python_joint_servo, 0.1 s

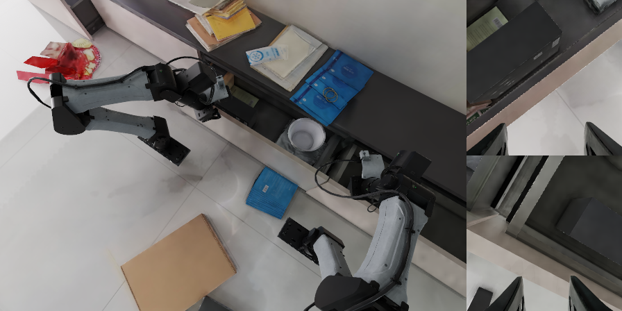R joints -2 63 52 -62 0 -35, 223 -335 285, 29 0 -96, 53 -83 16, 32. L joints -38 51 43 -51 -2 0, 185 196 287, 42 -27 -86, -60 -80 -4, 55. Camera -103 -79 959, 26 18 -95, 57 -82 0
right.servo_j([-0.027, 1.096, 0.916, -1.090, -0.009, -0.619])
right.gripper.move(0.032)
left.servo_j([-0.657, 0.897, 0.750, -0.895, -0.039, 0.005])
left.gripper.move(0.055)

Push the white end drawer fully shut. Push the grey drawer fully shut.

right.servo_j([-0.273, 1.009, 0.844, -1.102, -0.132, -0.739])
right.gripper.move(0.021)
left.servo_j([-0.797, 0.964, 0.812, -0.952, -0.237, -0.267])
left.gripper.move(0.043)
